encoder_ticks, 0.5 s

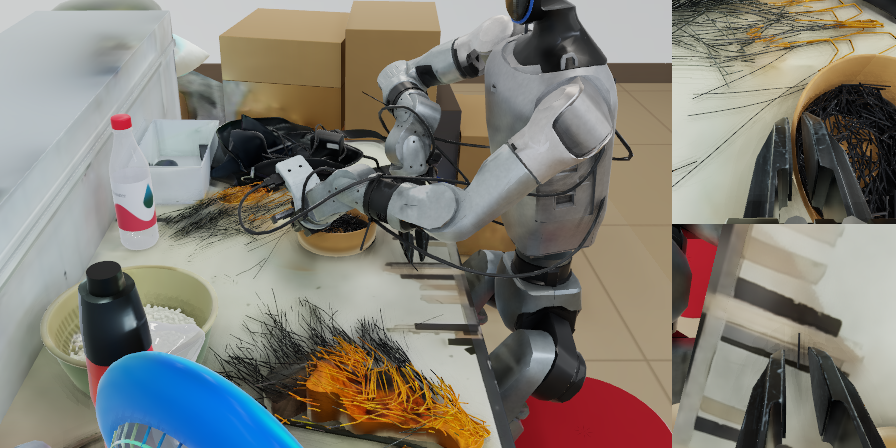R joints -58 -39 75 -37 29 70 28, 153 -25 20, -8 30 -95, 97 24 0, 14. L joints -57 9 -45 31 -30 39 -26, 335 -114 40, 24 -74 -62, -90 -41 14, 6. Camera 367 914 612, -8 -87 -49, -100 9 0
1393,1606,2904,1630,2382,2839,2365,14,1395,2150,1538,2401,1707,2495,1752,6

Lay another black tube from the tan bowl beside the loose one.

1489,1592,2680,1530,2491,3014,2285,14,1395,2150,1538,2401,1707,2495,1752,4
